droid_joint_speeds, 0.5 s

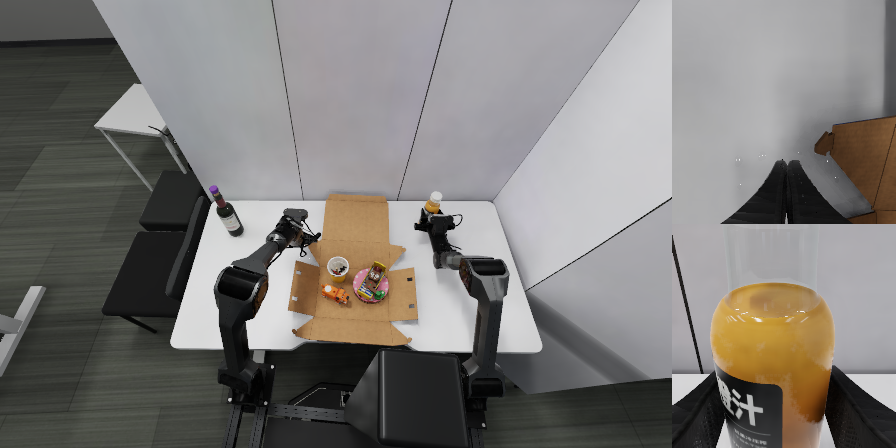R joints 4 136 -69 0 -55 0, 582 -280 95, 99 4 -13, 4 -100 -1, 52. L joints -17 113 -79 11 41 -20, 441 209 97, 33 3 -94, -3 -100 -5, 0. Camera -83 47 1022, 55 3 -84, 3 -100 -1

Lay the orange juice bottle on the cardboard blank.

[0.02, -0.42, 0.20, 0.03, 0.23, -0.02, 0.88, 0.00, 0.00, 0.00, 0.00, 0.00, 0.00, 1.00]
